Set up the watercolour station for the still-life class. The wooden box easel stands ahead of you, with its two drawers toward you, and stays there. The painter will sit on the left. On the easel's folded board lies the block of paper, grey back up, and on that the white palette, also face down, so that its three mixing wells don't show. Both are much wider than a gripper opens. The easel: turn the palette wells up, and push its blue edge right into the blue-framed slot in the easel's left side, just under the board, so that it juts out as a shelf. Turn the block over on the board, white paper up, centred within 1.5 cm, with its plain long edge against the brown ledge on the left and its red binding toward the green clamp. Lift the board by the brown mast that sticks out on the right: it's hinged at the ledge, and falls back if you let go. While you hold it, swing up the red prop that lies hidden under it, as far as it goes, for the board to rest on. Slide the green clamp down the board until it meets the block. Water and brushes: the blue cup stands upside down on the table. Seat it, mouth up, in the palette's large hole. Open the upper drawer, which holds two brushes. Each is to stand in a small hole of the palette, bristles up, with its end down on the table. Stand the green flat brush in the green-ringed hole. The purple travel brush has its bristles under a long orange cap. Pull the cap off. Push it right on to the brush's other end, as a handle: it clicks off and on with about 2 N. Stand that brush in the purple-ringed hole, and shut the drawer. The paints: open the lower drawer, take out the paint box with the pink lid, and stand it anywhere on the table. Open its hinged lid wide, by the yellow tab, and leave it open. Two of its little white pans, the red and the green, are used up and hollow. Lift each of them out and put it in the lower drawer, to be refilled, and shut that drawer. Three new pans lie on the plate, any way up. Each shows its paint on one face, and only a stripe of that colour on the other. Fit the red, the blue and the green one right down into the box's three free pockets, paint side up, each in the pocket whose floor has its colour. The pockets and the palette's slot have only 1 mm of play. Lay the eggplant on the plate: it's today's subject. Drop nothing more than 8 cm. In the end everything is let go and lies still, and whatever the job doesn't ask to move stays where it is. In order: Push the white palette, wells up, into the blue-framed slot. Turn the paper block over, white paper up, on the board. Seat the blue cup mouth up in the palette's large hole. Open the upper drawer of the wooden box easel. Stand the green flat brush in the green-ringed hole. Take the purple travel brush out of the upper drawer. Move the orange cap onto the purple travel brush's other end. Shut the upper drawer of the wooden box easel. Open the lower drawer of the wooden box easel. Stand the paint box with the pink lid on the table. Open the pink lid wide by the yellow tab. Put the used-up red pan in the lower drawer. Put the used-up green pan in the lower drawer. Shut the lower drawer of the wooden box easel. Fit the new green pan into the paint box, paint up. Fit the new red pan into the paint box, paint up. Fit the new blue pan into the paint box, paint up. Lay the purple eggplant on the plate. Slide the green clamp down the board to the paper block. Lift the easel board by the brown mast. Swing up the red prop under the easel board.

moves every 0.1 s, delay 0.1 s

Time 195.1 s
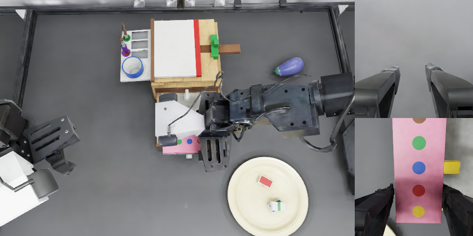C572 R506652277478598499498500600048 L446621259517594471414500449027

R490494469
R488494462
R490496469
R492498470
R494499469
